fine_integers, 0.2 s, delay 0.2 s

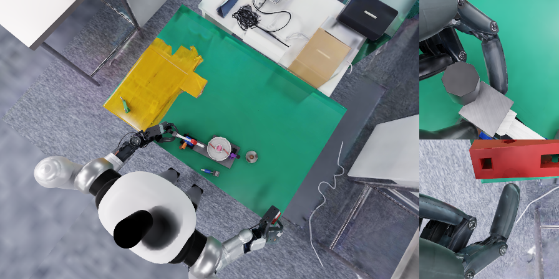R 268 -509 45, 41 1 -91, 18 -98 7, 37, tips 80 128 64, 55 134 144, 33 96 74, 11 104 76, -12 113 68. L 318 168 93, 26 -93 -27, -97 -25 -8, 25, tips 46 -127 86, 4 -132 147, -10 -96 73, -31 -98 75, -50 -97 68. Camera 291 -68 1117, 11 7 -99, 59 -80 1
26768,-50850,4452,30285,2902,6510,3658,7963,12778,6444,5529,13387,14439,3280,9558,7381,1085,10423,7614,-1153,11335,6755,31769,16778,9348,15930,-13108,12887,2509,4601,-12704,8635,403,-13245,14735,-1024,-9601,7330,-3087,-9754,7485,-5004,-9708,6828

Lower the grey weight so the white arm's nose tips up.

26761,-50862,4449,30283,2887,6512,4217,7882,12817,6390,5515,13303,14410,3280,9558,7380,1085,10423,7614,-1153,11335,6755,31899,16399,8639,15260,-12470,13415,1512,4611,-12699,8655,402,-13251,14737,-1024,-9599,7336,-3087,-9754,7485,-5004,-9709,6828
